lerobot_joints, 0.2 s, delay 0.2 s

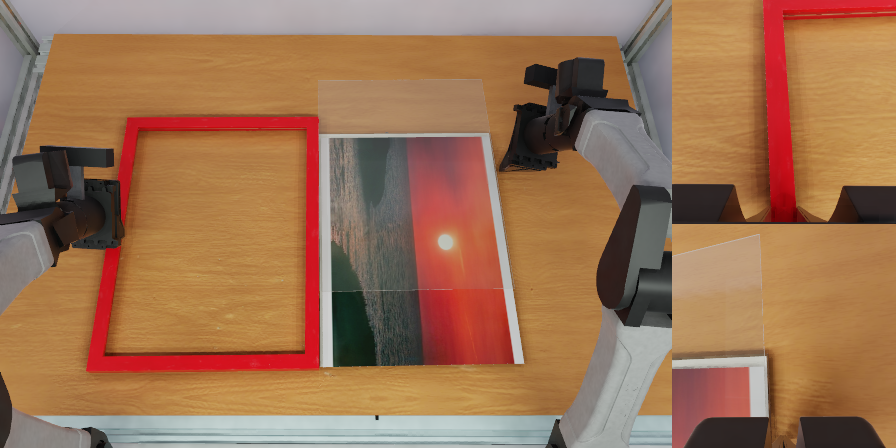R joints -5 129 98 -35 -16 4, 486 -299 17, 42 24 -88, -3 -96 -27, 0. L joints 9 96 51 -13 7 10, 357 349 24, 55 -4 -83, -6 -100 1, 19. Camera 18 5 843, 40 -1 -92, 0 -100 2
{"right_j1.pos": -4.8, "right_j2.pos": 128.8, "right_j3.pos": 98.3, "right_j4.pos": -35.3, "right_j5.pos": -15.8, "right_j6.pos": 3.8, "right_grip.pos": 0, "left_j1.pos": 9.0, "left_j2.pos": 95.7, "left_j3.pos": 51.4, "left_j4.pos": -12.7, "left_j5.pos": 7.1, "left_j6.pos": 10.1, "left_grip.pos": 25}

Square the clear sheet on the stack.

{"right_j1.pos": -5.1, "right_j2.pos": 127.9, "right_j3.pos": 100.1, "right_j4.pos": -38.4, "right_j5.pos": -15.7, "right_j6.pos": 3.8, "right_grip.pos": 0, "left_j1.pos": 9.0, "left_j2.pos": 95.7, "left_j3.pos": 51.4, "left_j4.pos": -12.7, "left_j5.pos": 7.1, "left_j6.pos": 10.0, "left_grip.pos": 0}
